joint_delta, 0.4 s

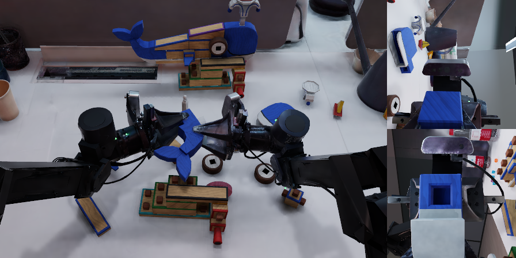R joints 14 134 78 73 -74 101, 444 -11 164, 0 100 8, 6 8 -99, 30. L joints -18 117 65 50 40 -80, 478 25 170, 52 -85 -4, -6 -9 99, 31. Camera 6 2 707, 64 0 -77, 1 -100 1

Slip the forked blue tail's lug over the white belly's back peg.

R500500500500500500513 L499500499502497501487
